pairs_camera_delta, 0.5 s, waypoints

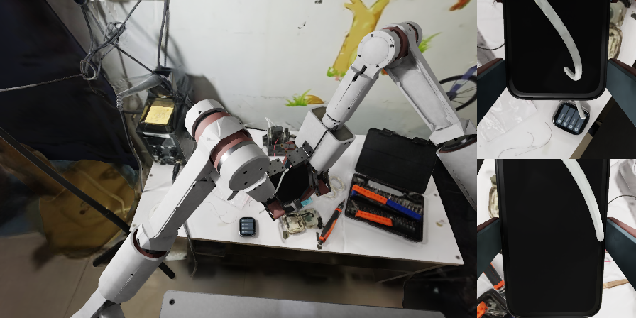R 124 57 554, -17 62 76, -43 -74 51, 74. L 68 79 540, 32 38 87, 44 75 -49, 74. Camera 583, -4 -54 -84

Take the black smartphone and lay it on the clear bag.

R: position x=+2 y=-8 z=-11 grip=+4 | L: position x=-1 y=-1 z=+0 rotation rx=-0.1 ry=+0.0 rz=-0.1 grip=-12
